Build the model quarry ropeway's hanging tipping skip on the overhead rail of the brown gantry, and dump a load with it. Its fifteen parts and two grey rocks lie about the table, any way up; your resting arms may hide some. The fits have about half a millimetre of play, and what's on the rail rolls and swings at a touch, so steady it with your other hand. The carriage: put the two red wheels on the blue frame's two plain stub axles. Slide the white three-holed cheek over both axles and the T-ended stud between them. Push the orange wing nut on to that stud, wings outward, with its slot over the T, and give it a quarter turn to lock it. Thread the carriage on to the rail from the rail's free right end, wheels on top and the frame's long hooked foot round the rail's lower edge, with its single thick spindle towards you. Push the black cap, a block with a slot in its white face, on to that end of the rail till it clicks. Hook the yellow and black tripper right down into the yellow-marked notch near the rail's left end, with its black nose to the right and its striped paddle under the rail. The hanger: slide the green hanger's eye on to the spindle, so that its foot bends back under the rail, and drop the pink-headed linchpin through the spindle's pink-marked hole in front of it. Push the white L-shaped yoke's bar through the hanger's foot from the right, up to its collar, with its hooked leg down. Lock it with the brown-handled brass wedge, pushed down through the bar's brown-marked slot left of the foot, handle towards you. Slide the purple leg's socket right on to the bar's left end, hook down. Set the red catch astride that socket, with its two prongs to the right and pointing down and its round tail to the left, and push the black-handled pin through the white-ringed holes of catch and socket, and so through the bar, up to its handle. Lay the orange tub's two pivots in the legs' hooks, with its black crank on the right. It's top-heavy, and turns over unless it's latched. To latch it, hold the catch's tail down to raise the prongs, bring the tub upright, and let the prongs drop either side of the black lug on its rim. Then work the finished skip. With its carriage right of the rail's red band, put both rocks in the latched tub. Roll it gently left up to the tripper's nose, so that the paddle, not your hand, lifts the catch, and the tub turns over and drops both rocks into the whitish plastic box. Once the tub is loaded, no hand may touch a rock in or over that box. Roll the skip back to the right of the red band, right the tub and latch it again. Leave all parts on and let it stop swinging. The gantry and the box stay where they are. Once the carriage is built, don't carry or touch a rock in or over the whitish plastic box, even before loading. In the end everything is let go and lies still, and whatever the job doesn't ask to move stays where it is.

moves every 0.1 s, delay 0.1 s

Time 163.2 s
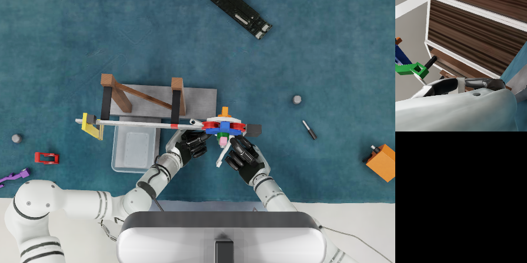C579 R526753300441457568502584554010e602711207 L514750305582467547502584555010e428682257

L500501500500500500512
L501500500500500500505
hold
hold
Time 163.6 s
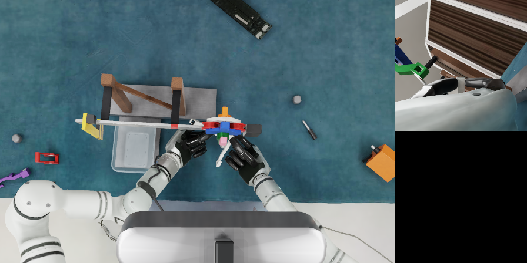C579 R526753300441456568501584555010e602711207 L514750305582467547502584555020e427683256

hold
L491504494
L482508488499499499500
L484513482488496491509
L492512479479493483509
L498509472474493479506
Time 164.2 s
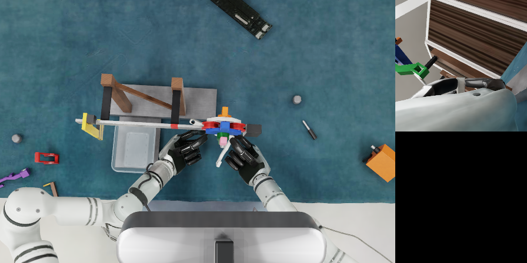C579 R526753300441456568501584555010e602710208 L509753300577466554508589545024e422685252

L499506470472493477500
R504495504501501494496 L499499470473492476500
R509489508503502488496 L498494470473492476500
R517482512508504480496 L499487473474491475500
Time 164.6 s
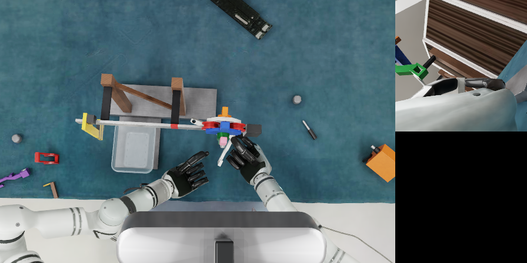C579 R528752301440459568507583555010e602710209 L509755288558469575535593511026e413689243

R524478514512507474496e496500514 L499481477474490474500
R529481511517508475496e493505502 L502475485475490473500
R527485506520506476496 L502471491476490473500
R528494500521504480496 L505468499478489473500
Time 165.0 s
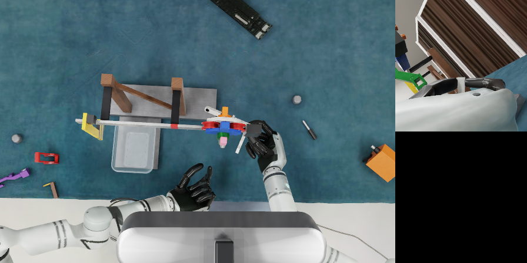C579 R538743306433467566538562569010e601711211 L509747279536483592568572486026e405692233

R527496497522502483496 L507467504478488472500
R524500491521497485496 L510467511478488471500
R522498489521493488496e512491498 L512468514479488471500
R520497487519487491496e520483510 L512472517481488474500
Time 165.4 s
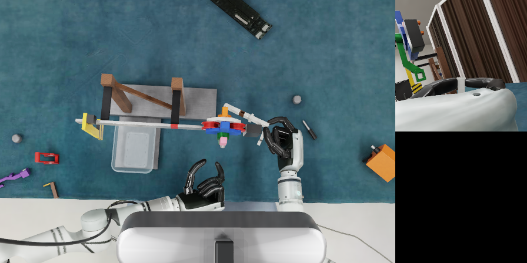C579 R548740305427461555548528583010e600712204 L512734282517504598592534482026e405697226

R519494487518483492496 L512476516483488477500
R515491486514481495496 L510485520487491483500
R511488485511480498496 L508492523490494488500
R505486486509481500496 L504498522496497494500
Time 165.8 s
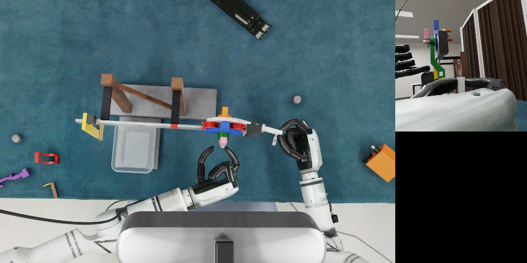C579 R555736299416453526527506596010e607705210 L517727289507523597600503492026e411705223

R501487488507482500496 L503500517
R490491493504489500496 L501501509500500500480
R483496498502495499496 L501498503500500500480
R487498499 L501499500500500500492
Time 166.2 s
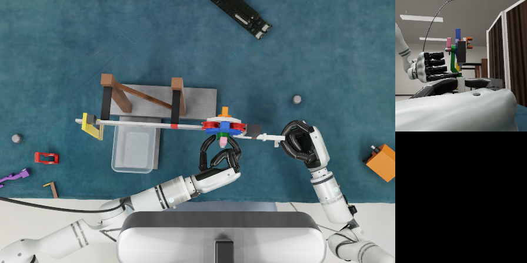C579 R554731296413451506507498600010e609701216 L518727295506525597600500494019e414706226

R495499499
hold
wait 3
R500500500499501500496
R501500500
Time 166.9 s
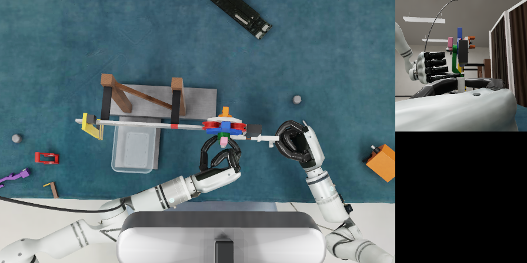C579 R551731295413451504506499600010e609702217 L518727295506525597600500494016e414706227

R502500500498501501496
hold
R498500500
R495500500
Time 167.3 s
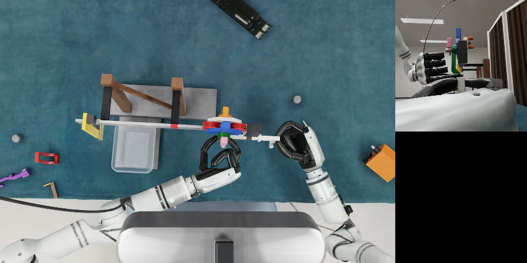C579 R552731295413450506506500600010e609701216 L518727295506525597600500494016e414706227

R494500500
R494500501
R494500501
R493499501
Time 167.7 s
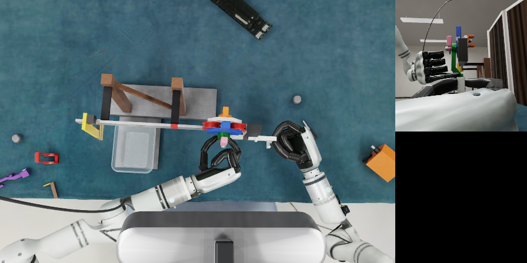C579 R550731295413451506507501600010e609702216 L518727295506525597600500494016e414706227

R495499500
R497499500
hold
hold
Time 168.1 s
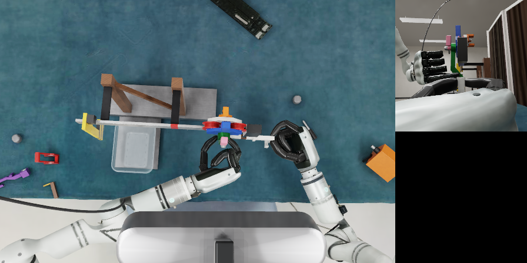C579 R548731296413450506507501600010e609702216 L518727295506525597600500494016e414706227

hold
hold
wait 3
R494500500
R489500501
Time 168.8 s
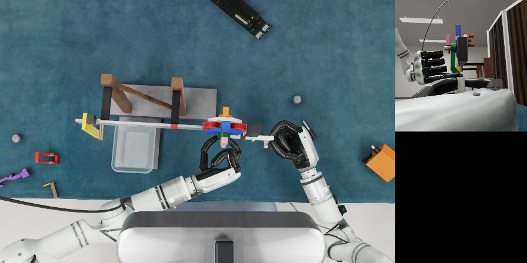C579 R548731296413451506507501600010e608702216 L518727295506525597600500494016e414706227

R486500501
R484500501
R482501500 L501500498
R481501499 L502500497
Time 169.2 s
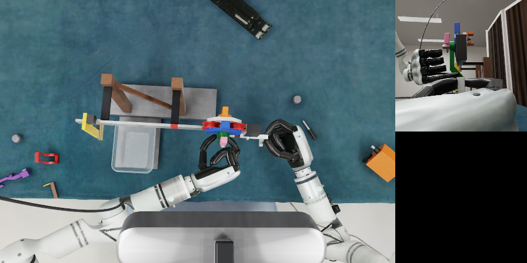C579 R545731296413451508509500600010e607703216 L517727296505525597600500495016e414706226

R478501499 L503500497
R476500498 L504500496
R486500498 L503500497
R491500500
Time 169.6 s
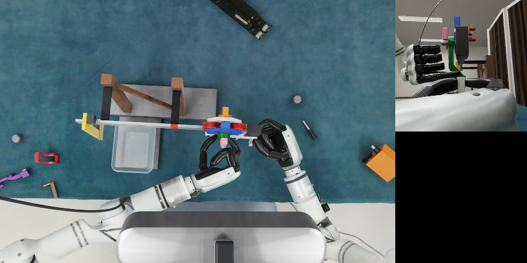C579 R538731296413451506507501600010e605705217 L518727296505525597600500495015e414706226

R491500500
R491500501500500501496
R494500501
R495500501
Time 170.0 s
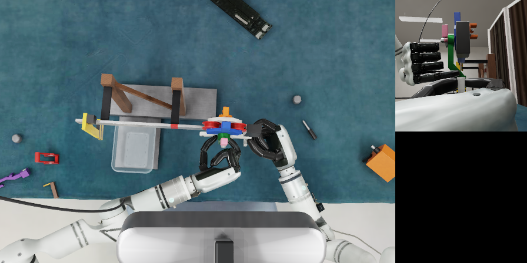C579 R535731297413450506507501600010e604706217 L518727295505525597600500494015e414706227

R494500501
R493500501
R494500501
R497500501
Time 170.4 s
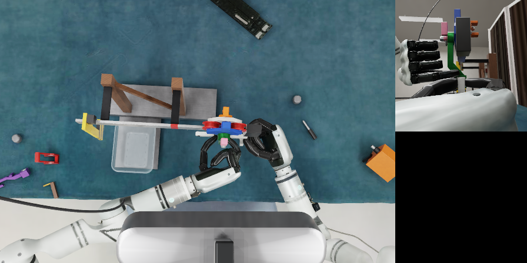C579 R532731297413450506507500600010e603707218 L518727295506525597600500494015e414706227

hold
hold
hold
L500500500500500500522
L500500500500500500522
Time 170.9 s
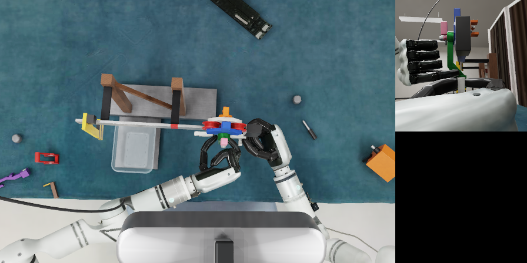C579 R532731297414450506507500600010e602708218 L518727295506525597600500494017e414706227

L500500500500500499509
L499500502
L498501502
hold
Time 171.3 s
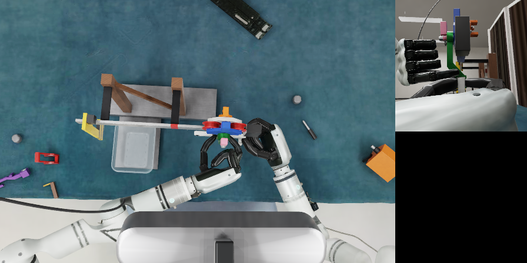C579 R532731297414450506507500600010e602708218 L518727295506525597600499494025e414706226

L498498489
L497495477500501501500
L486504475500512505500
L473513480501521510500
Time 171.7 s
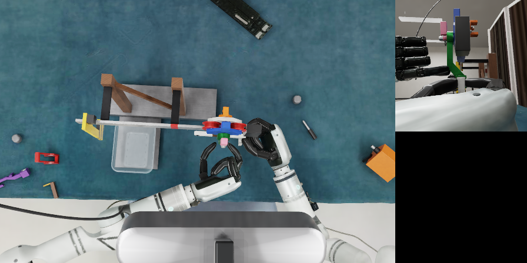C579 R532731297414450506507500600010e602708218 L517726289510525596599500490025e411703225

L463516485503525516500
L462514483503528519500
L458515485503527524500
L457514486503525526500
